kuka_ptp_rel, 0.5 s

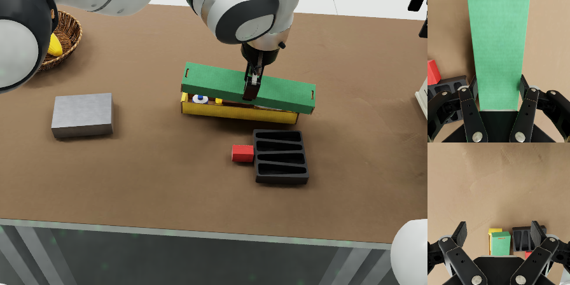R joints -6 -16 2 -119 2 101 90, 467 -404 286, 0 1 -100, -100 6 0, 87. L joints -51 23 -1 -98 13 127 -140, 481 -103 99, 22 6 -97, 97 -11 21, 64. Camera -246 -17 721, 66 -1 -75, 3 -100 4

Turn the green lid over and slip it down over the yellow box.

R: PTP_REL {A1 -0.47, A2 -0.03, A3 0.41, A4 -0.03, A5 0.09, A6 0.01, A7 -0.09}
R: GRIP(87.6)
L: PTP_REL {A1 0.19, A2 -0.15, A3 -0.11, A4 -0.20, A5 -0.14, A6 0.28, A7 0.47}
L: GRIP(24.4)
